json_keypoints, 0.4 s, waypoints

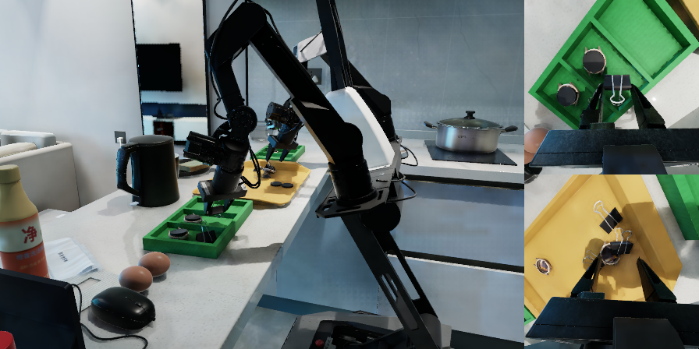R 310 -112 59, 43 -6 -90, -50 -85 -18, 57. L 272 391 54, 42 -28 -86, -61 -79 -4, 41. Camera -152 1132 389, 37 -89 -28, -92 -38 0
{"right": {"points": [258.8, -104.3, 166.6, 329.7, -79.2, 65.5, 291.1, -144.3, 51.6]}, "left": {"points": [221.2, 424.8, 157.8, 253.7, 367.3, 53.1, 290.6, 415.6, 55.7]}}

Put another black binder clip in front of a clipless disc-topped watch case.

{"right": {"points": [276.1, -138.4, 155.5, 338.5, -93.7, 56.6, 309.7, -155.9, 36.2]}, "left": {"points": [221.6, 417.7, 142.8, 255.1, 367.1, 36.2, 285.7, 407.8, 38.7]}}
